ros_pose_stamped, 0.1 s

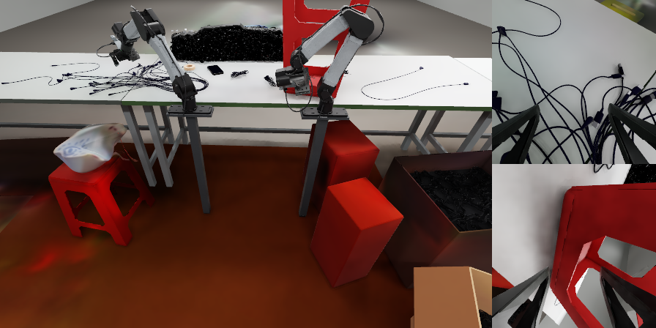R 151 -222 76, 79 -25 -55, 59 13 79, 71. L 408 773 84, 47 53 -70, 75 -66 0, 98. Camera -1057 -5 598, 76 4 -65, 5 -100 -1
right_pose: {position: {x: 0.1506, y: -0.2224, z: 0.0762}, orientation: {x: 0.624, y: 0.622, z: 0.218, w: 0.420}}
right_gripper: {position: 0.0712}
left_pose: {position: {x: 0.4077, y: 0.7727, z: 0.0845}, orientation: {x: -0.841, y: -0.380, z: -0.351, w: 0.156}}
left_gripper: {position: 0.0982}

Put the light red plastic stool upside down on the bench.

right_pose: {position: {x: 0.1129, y: -0.2080, z: 0.1040}, orientation: {x: 0.694, y: 0.561, z: 0.244, w: 0.380}}
right_gripper: {position: 0.0704}
left_pose: {position: {x: 0.4078, y: 0.7727, z: 0.0847}, orientation: {x: -0.841, y: -0.380, z: -0.352, w: 0.156}}
